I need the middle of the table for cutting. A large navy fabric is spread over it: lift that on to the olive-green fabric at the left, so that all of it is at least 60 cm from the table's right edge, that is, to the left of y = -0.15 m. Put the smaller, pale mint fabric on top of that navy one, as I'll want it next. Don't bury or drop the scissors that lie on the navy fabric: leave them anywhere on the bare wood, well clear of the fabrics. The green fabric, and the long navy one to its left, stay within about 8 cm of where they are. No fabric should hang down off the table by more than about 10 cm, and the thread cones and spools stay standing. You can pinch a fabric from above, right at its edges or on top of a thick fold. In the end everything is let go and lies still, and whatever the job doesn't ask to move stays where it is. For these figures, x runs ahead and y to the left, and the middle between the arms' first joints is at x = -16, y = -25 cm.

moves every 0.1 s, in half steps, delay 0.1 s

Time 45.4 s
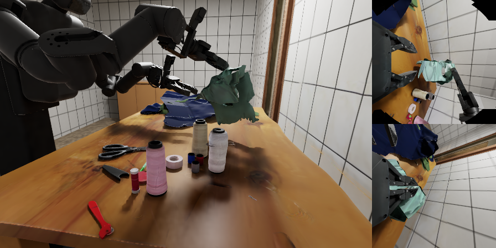C516 R540500446581540543547499412009e434499366 L510529477580532448445500416064e386529544

hold
hold
hold
hold
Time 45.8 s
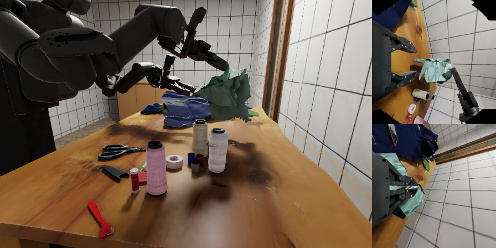C516 R540500446581540543547499412009e434499366 L510529477580532448445500416064e386529544

hold
hold
hold
hold
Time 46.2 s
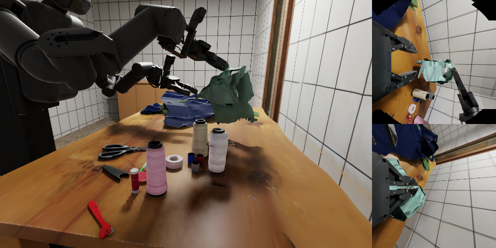C516 R540500446581540543547499412009e434499366 L510529477580532448445500416064e386529544

hold
hold
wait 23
L517520489496502492500
L535540480491502486500
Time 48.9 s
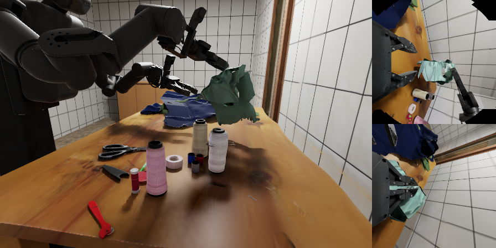C516 R540500446581540543547499412009e434499366 L513530476581526447445502416064e386530542

L539562474492500492500
L544554470492500492500
L552534465494502494500
L556524463
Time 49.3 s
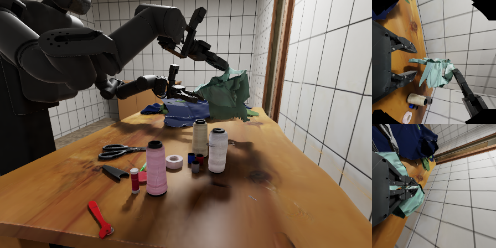C516 R540500446581540543547499412009e434499366 L522539470582520446445500416064e390533536

L554508463498500498500
L544504468
L537506474
L521502487
